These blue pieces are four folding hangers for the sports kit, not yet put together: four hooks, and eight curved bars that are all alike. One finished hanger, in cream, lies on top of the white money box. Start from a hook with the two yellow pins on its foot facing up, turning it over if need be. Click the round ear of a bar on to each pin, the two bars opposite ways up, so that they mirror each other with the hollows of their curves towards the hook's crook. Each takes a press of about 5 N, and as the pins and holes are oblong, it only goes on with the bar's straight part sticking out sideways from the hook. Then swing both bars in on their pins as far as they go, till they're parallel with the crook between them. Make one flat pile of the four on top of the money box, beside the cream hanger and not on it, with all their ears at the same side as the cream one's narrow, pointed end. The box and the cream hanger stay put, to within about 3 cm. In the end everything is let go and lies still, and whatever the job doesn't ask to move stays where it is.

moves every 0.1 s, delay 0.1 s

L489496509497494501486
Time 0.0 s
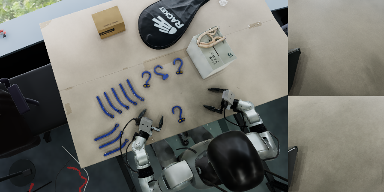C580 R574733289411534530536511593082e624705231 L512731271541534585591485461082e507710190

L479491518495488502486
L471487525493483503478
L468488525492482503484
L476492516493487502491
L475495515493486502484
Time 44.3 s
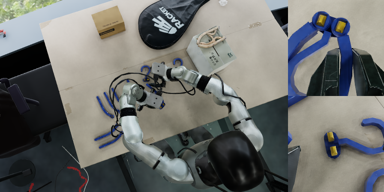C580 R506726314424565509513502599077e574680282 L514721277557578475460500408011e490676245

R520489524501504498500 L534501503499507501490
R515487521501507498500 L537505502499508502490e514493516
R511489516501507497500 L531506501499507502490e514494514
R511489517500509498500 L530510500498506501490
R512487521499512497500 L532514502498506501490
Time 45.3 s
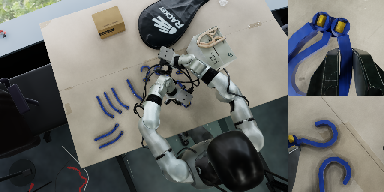C580 R514715327428566520528501596077e574674283 L545727280551578463441501419011e504678257

R504502503 L495520501
R506504504 L494516500
R506504503 L495512499
R504504501 L495509499
R502502501 L496506498499500502514
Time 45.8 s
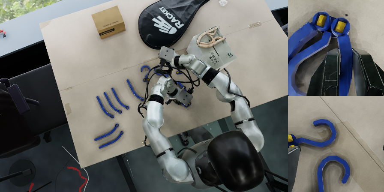C580 R514715327428566522529501596077e575674284 L545733281551578464441501419011e508682258

L496505498499500502508
L496505498499500502505
L496505498
L496505497
L497503498
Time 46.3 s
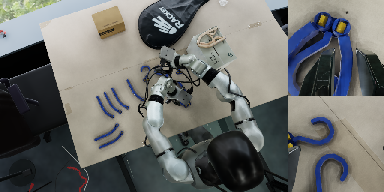C580 R515716328428566522530501595077e575674284 L545733281551578464441500419018e508683258

L498502498
R504496510500505499500 L498501499
R509493521500511498500
R514493511499505492487 L499496500
R517497496498495487487 L500491500
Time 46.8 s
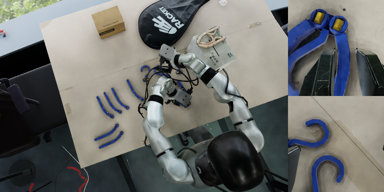C580 R515715330431568525535501594074e573673283 L544734281550579463441499419018e508682257

R518502482498486483478 L501483500e495482501
R517504478499484482485 L502477501e495477501
R517504476500483483478 L494482501500491498506
R517505475500482483485 L485490501499483498506
R518506476500482484479 L477494503499478499500
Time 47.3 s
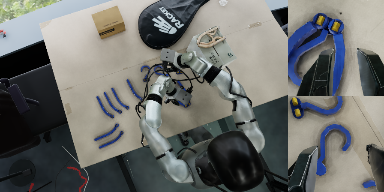C580 R522715323444582511516498599041e575668284 L541728281551579466446499416022e504676256

R517506474501481485485 L481494504500478498500
R513504485501488491492 L479494506501477499500
R507501493501494496500 L479494506501477499500
L481494505501478499500
R501498502 L478495506501477498500
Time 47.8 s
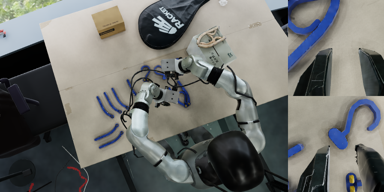C580 R527717314456590501496497600023e579665285 L530727282559580485478499403024e493671248

R501497504 L478495506501477499500
R501497504 L478495507501477499500
R507501493501493498500 L478496506500477499500
R512504481501485495500 L477495507501476499500
R516509469501478494500 L477495507501477498500
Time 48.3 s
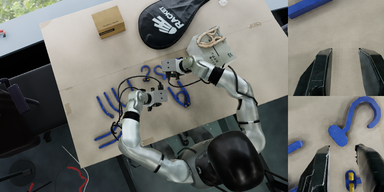C580 R529717314457590500492496600023e581665285 L518726284560580507513499401024e487668240

R517512466500476495500 L476495507501477499500e491500482
R517514465498476498500e525506502 L476495508501477499500
R515516463496475501500e524511502 L477495508501477499500
R514515465495476503500 L477494509502477499500
R509511468496476505500 L479496507501479499500
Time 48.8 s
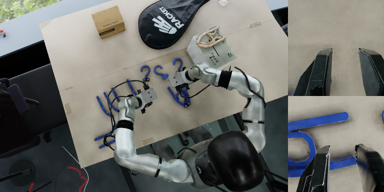C580 R538723301464592486460499592023e591665286 L507725286553580527546499411024e483667232

R507509476496483504500 L485496506501485499500
R504506486497491502500 L485496506502485499500
R501502493498496501500 L484496506502485499500
R500501496 L485497506502485499500
R500501497 L491497505501491499500
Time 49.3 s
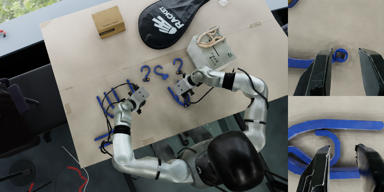C580 R540725294464590476444500583023e595667286 L498725287545580540567500425024e482666228

R500501497 L493497505501492499500
R500501497 L492497505501492499500
R499501498 L490496505502491499500
L490496504502491499500
L490496504502491500500
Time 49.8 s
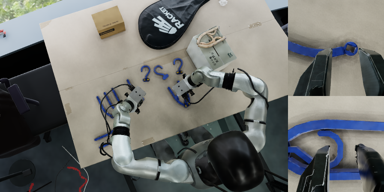C580 R541726294464590475444501583023e595667286 L495725288540580544575499434024e482666227

L491497505502492500500
L495497504501495499500
L498497504501497499500
L498497503
L499497504
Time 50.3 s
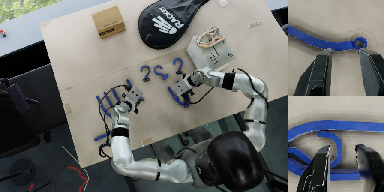C580 R540726294464590475444501583023e595667286 L492725288537580547580499440024e481666226

L500496504
L500496504
L500497503
L499499502
L499499501
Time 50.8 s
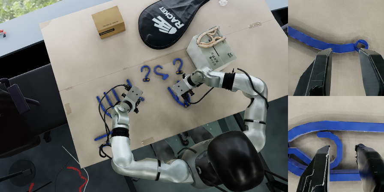C580 R540726294464590475444501583023e595667286 L492724289536580548580499440024e481666226

hold
hold
hold
R502510501500502500500 L491500501501492500500
R504520502501503500500 L482500503501484500500
R503523502 L474501503500478500500
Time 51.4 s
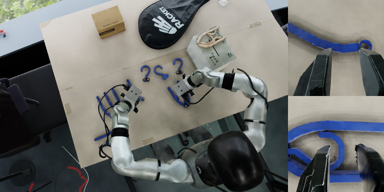C580 R541728293464590475445501583023e595668286 L490724289534579551583500445024e481666226

R502521502 L472501502499477500500
R501514502501501499495 L470501502499476500500
R501508502501500499495 L469501502500476500500
R502504502501500499489 L469502502500476500500
R502503501500500499491 L469501502500476500500
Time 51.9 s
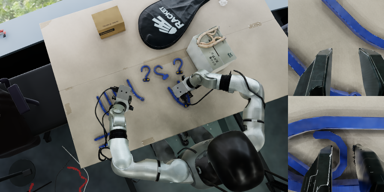C580 R541734294463590476446501584017e594672286 L479725291515579559597500475024e481666225

R502502500500500499486 L469501503500475500500
R502501501500500500490 L470502503500476500500
R502500500500500500494 L470502502500476500500
R502499500500500500495 L469502502500476500500
R502487501500500499495 L470502502500476500500e501512506
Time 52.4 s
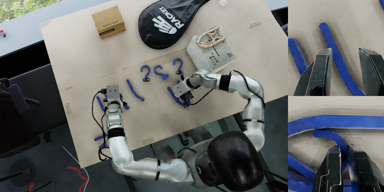C580 R541734294463590476446500584007e595671286 L467725292493579561599500510024e481668227

R502474501 L468502501500475500500e501514507
R501462502500508500495 L468498503501475501500
R500458501500515501495 L469495505501476501500
R499471498499512500495 L477498500500484501500
R501471499499514500495 L486499497499491500500
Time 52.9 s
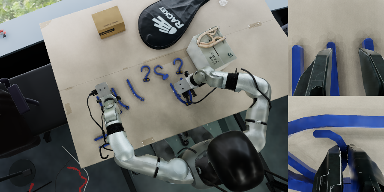C580 R542723295462590480454500589007e597665285 L455727294473579555590500543024e482672231

R502466503499518500495 L494498497e499507498
R502471503500515501495 L497499498e499509497
R504474503499515500495e507492496 L497496501
R507471506499518500495 L496494501501500503500
R510464511500523501495 L496500497
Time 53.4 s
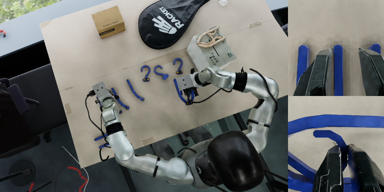C580 R543711296459590488474501597007e600659283 L454726294472579554588499548024e483675232

R512465510500524501495 L498501498
R514469511500524500495 L499503497
R515472512499523500495 L500502498
R518476516499524500495
R520478517499524501495 Le500508499
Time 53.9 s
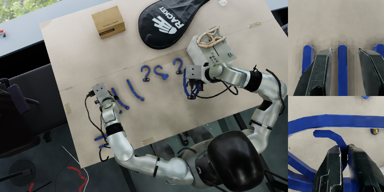C580 R549698301458591504508500600007e603653281 L453726294470579554588500548024e482675231

R522481518500524501495 Le500509499
R523483519500524501495 L500498502
R524486520500523500495 L500496503
R525488522499523500495
R527491523499523501495 L500502498
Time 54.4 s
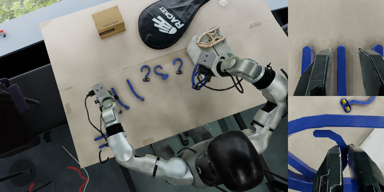C580 R558691309462591518542499591007e606651279 L453726294470579554588500548024e482677231

R530493524500524501495e505493494 L500502498
R532496525500524500495e505494495 L500502499
R532499526500524500495
R531504526499523500495
R529504523499520501495
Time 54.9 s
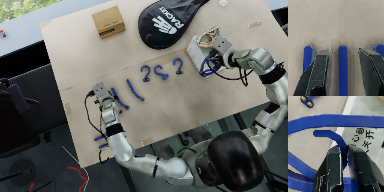C580 R571689320470590531570499571007e607649277 L453726294470579554588501548024e482677231

R526504519499516500495
R516503512500510500495
R514503511500508499495
R511504509500507500495
R513503510500508499495 Le501506500
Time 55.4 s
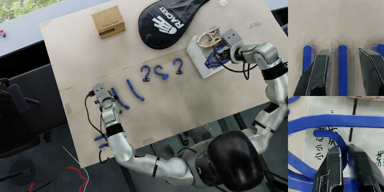C580 R579690326475590535582500557007e607650278 L453726294470579554588500548024e482677231

R511503508500506500495 Le501506500
R510502508500506499495 L499497501
R508503506500505499495 L498496501
R510503507500505499495
R509503506500505500495
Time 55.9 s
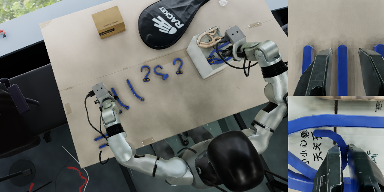C580 R582691330478590537587500550007e606651279 L453726294470579554588500548024e483679231

R508502505500504499495
R504502503
R503501501
R503501501 L501502499
R502501501 L501502499
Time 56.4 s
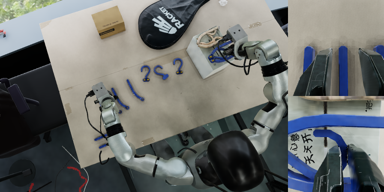C580 R584692331480590538588500547007e606651279 L453726294470579554588500548024e483679231

R502500501
hold
hold
hold
hold
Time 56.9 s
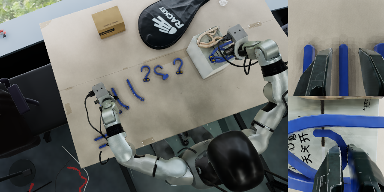C580 R585692331481590538589500546007e606651279 L453726293470579554588501548024e483679231

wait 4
R499506499
R498510499500498500495
R496511498499497501495
R498509499
R500509500
R500509499
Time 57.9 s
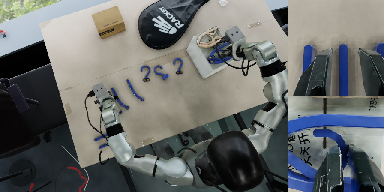C580 R584695331481591538588499548007e607652279 L453726293470579554588501548024e483679231

R499508500
R499507499
R499506499
R499504499
R500503500500501501514
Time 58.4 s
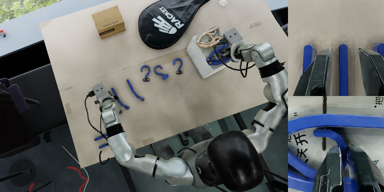C580 R584698331481591537587499549007e608654279 L453726293470579554588501548024e483679231

R500502500500501501509
R500501499500500501506
hold
hold
hold
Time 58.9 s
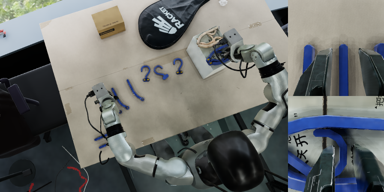C580 R584699331481590538587498548016e608654279 L453726293470579554588501548024e483679231

hold
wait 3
R500496500
R500492500 L499500500
R501488500
R501488501
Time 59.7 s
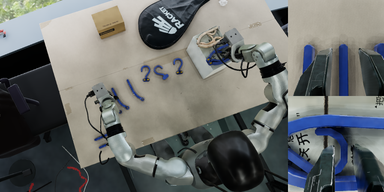C580 R584697331479590538588500548016e608654279 L453726293470579554588500548024e483679231

R501490500
R502492500
R502492500
R501492500
R502493500
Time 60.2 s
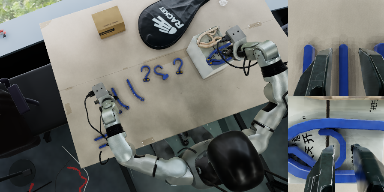C580 R583693331479590538588501548016e607652279 L453727293470579554588500548024e483679231

R502496500
R502499500
hold
hold
hold
hold
